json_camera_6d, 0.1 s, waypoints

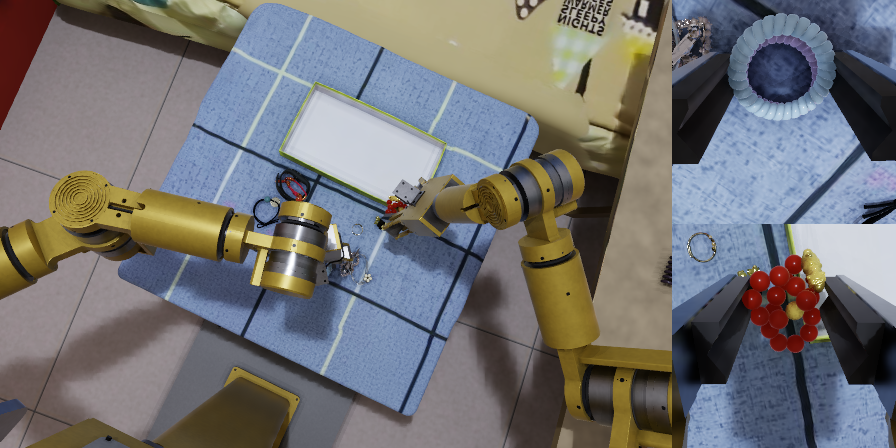R 110 -27 999, -20 0 98, 61 -79 12, 37. L -34 77 1031, 1 23 97, -98 20 -4, 50. Camera 1057, 0 -15 -99
{"right": {"position": [0.110, -0.027, 0.999], "rotation": [-0.769, -0.619, -0.160, 0.607, -0.786, 0.120], "gripper": 0.037}, "left": {"position": [-0.034, 0.077, 1.031], "rotation": [0.199, 0.954, -0.225, -0.980, 0.196, -0.037], "gripper": 0.050}}

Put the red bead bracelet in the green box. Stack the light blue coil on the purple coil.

{"right": {"position": [0.124, -0.084, 1.021], "rotation": [-0.408, -0.905, -0.120, 0.906, -0.418, 0.072], "gripper": 0.023}, "left": {"position": [-0.034, 0.072, 1.031], "rotation": [0.199, 0.955, -0.221, -0.980, 0.196, -0.036], "gripper": 0.034}}
